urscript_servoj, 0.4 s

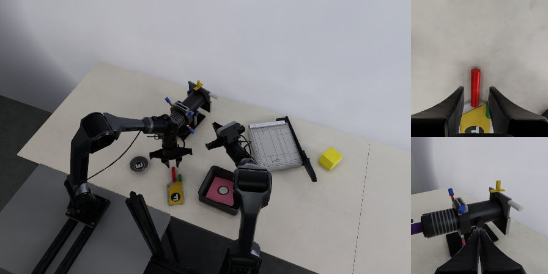R joints 18 108 -48 -44 -56 24, 418 -53 194, 61 78 -14, 79 -61 1, 0. L joints -34 113 -71 -5 55 -60, 273 75 58, -7 -4 -100, 47 -89 0, 28. Camera -275 -278 1154, 54 21 -82, 36 -93 0
servoj([0.3161, 1.8872, -0.8424, -0.7704, -0.9799, 0.4134]) # right
rq_move(255) # right
servoj([-0.5934, 1.9650, -1.2464, -0.0899, 0.9532, -1.0427]) # left
rq_move(183) # left

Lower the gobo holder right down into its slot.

servoj([-0.6039, 2.0155, -1.1881, -0.0983, 0.8482, -1.0407]) # left
rq_move(164) # left
